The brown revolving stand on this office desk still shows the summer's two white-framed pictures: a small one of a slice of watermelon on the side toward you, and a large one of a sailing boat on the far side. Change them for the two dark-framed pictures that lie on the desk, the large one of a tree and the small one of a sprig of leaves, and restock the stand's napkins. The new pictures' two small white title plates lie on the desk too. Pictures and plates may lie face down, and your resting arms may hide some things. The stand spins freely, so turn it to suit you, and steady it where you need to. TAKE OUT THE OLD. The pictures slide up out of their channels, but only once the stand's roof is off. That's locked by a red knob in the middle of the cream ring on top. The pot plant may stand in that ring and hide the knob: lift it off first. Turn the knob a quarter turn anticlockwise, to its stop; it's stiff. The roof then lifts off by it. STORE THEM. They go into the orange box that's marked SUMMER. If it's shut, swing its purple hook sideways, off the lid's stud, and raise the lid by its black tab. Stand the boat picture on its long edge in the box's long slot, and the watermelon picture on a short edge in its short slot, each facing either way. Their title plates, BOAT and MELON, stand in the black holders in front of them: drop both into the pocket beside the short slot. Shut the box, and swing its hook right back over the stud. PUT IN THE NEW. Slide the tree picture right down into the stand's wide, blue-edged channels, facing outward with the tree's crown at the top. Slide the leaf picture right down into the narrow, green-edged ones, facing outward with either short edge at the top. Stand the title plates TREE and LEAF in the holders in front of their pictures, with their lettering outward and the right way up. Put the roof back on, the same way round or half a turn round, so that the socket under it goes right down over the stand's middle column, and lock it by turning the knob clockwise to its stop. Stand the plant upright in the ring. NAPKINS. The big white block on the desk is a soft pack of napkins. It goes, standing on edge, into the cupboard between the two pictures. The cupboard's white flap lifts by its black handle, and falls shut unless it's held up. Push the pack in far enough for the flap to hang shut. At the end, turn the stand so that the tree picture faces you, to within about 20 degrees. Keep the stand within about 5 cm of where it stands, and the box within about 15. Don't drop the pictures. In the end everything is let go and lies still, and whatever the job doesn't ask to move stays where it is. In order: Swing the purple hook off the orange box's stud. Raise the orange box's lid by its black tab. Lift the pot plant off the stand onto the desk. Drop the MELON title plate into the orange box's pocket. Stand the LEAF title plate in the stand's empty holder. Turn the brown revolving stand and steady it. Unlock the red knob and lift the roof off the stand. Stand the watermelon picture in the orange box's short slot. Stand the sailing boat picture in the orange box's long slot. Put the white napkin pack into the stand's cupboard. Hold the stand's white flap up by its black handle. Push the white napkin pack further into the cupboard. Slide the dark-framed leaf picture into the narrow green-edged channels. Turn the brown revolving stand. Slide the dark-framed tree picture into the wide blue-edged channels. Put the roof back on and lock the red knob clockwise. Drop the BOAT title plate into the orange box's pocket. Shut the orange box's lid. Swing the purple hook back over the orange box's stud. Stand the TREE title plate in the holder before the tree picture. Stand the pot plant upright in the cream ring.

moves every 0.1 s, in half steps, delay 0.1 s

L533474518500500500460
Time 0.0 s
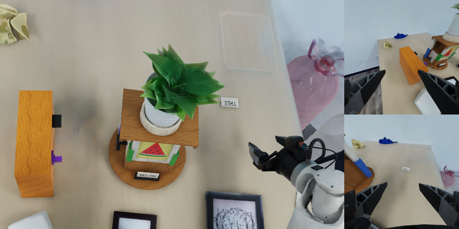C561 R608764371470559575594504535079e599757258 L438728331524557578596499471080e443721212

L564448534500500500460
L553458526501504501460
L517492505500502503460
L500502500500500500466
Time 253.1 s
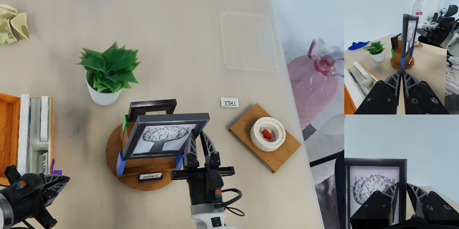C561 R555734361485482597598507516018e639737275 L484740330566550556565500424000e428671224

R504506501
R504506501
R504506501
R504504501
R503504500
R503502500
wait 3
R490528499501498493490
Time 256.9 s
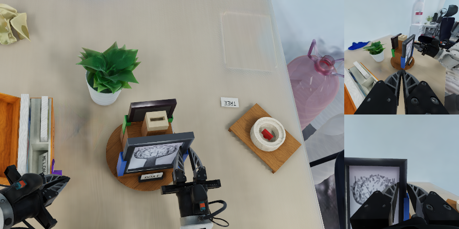C561 R553757360483482597598500518018e634742273 L484740330566550556565500424000e428671224

R499500501501500499514
R499500501501500499514
R501500501500500500511
hold
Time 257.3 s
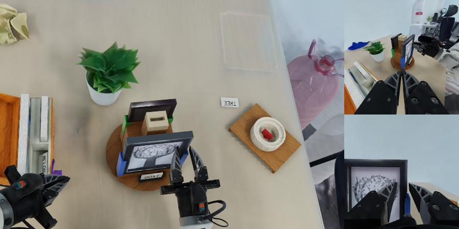C561 R552757360482482597598500518030e634742273 L484740330566550556565500424000e428671224

hold
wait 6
R508504494497498497500
R514506488496498496500
R515508484494498497500
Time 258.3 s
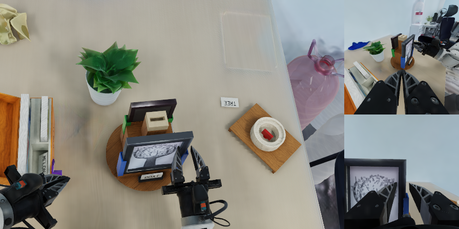C561 R553757360481483597598499519030e635741273 L484740330566550556565500424000e428671224

R511510486494498497500
R511510488
R508508489496498499500
R505508489
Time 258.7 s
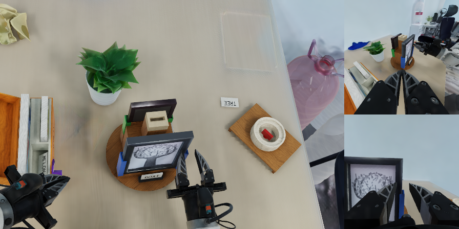C561 R556758358480486597598498519030e638739272 L484740330566550556565500424000e428671224

R507506490
R507506490496498499500
R504506493
R500504494
